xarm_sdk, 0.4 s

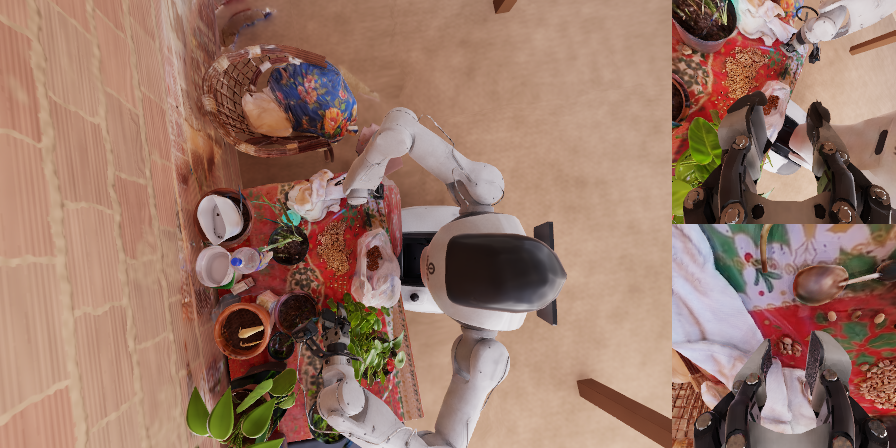R 342 -268 19, 0 0 -100, -5 100 0, 33. L 410 126 468, 8 -77 -63, -66 -52 55, 34. Camera 406 -52 1452, 1 -7 -100, -100 -2 0
right.set_servo_cartesian([342.0, -267.8, 19.3, -179.7, -0.1, -177.1])
right.set_gripper_position(235)
left.set_servo_cartesian([409.8, 126.4, 468.0, 138.9, -33.6, -26.2])
left.set_gripper_position(241)

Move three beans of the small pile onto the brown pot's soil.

right.set_servo_cartesian([352.3, -265.4, 14.2, -180.0, 0.1, -177.1])
right.set_gripper_position(237)
left.set_gripper_position(247)
